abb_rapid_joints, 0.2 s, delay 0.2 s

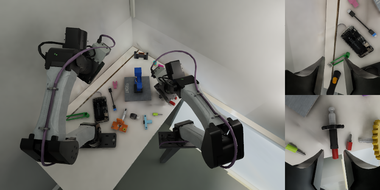R joints 15 58 37 -42 -5 -26, 206 -151 78, 42 20 -89, 65 -75 13, 38. L joints -6 62 76 -74 0 34, 216 204 244, 50 -5 -86, -56 -78 -28, 36. Camera -192 -8 837, 47 -2 -88, -2 -100 1
T_ROB_R: MoveAbsJ [15.2,57.8,36.9,-41.8,-4.9,-26.1], vmax, fine, tool0;
T_ROB_R: g_MoveTo 37.8;
T_ROB_L: MoveAbsJ [-5.7,61.7,75.7,-73.7,-0.1,34.0], vmax, fine, tool0;
T_ROB_L: g_MoveTo 35.9;

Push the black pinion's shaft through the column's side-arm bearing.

T_ROB_R: MoveAbsJ [14.8,59.4,34.7,-36.1,-7.1,-31.2], vmax, fine, tool0;
T_ROB_R: g_MoveTo 38.6;
T_ROB_L: g_MoveTo 35.0;
